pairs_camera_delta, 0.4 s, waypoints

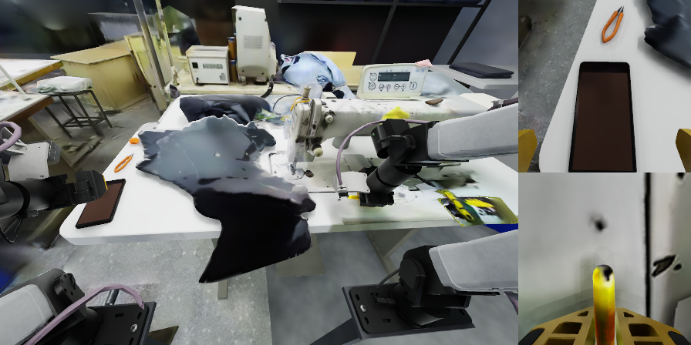R 289 70 532, 2 48 88, 10 -87 48, 10. L -419 36 423, -21 -4 98, 96 -20 20, 94. Camera 428, 2 -74 -67

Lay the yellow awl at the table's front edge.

R: position x=-1 y=+2 z=+2 rotation rx=-0.4 ry=-0.1 rz=+0.1 grip=+20 | L: grip=+1
